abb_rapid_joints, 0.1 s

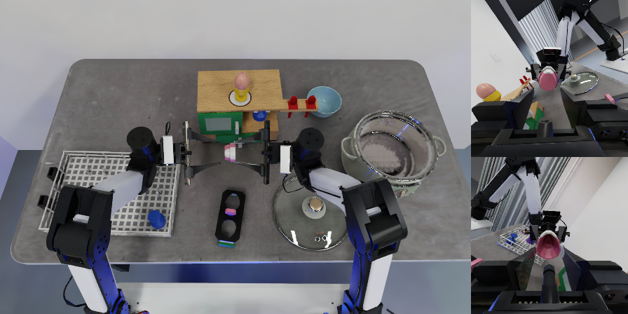R joints 19 116 64 62 -73 -25, 380 -4 198, -2 100 3, 85 0 53, 49. L joints -12 111 58 54 77 30, 382 53 193, 3 -100 0, -87 -3 -50, 54. Camera -4 8 915, 46 -1 -89, 0 -100 1
T_ROB_R: MoveAbsJ [18.9,115.9,64.1,61.9,-72.9,-24.5], vmax, fine, tool0;
T_ROB_R: g_MoveTo 48.6;
T_ROB_L: MoveAbsJ [-11.6,110.9,58.5,53.8,76.7,30.4], vmax, fine, tool0;
T_ROB_L: g_MoveTo 54.4;

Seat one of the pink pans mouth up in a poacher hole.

T_ROB_R: MoveAbsJ [22.0,114.8,67.8,48.1,-66.7,-32.3], vmax, fine, tool0;
T_ROB_R: g_MoveTo 5.9;
T_ROB_L: MoveAbsJ [-5.5,109.9,61.5,43.8,75.7,35.6], vmax, fine, tool0;
T_ROB_L: g_MoveTo 54.6;
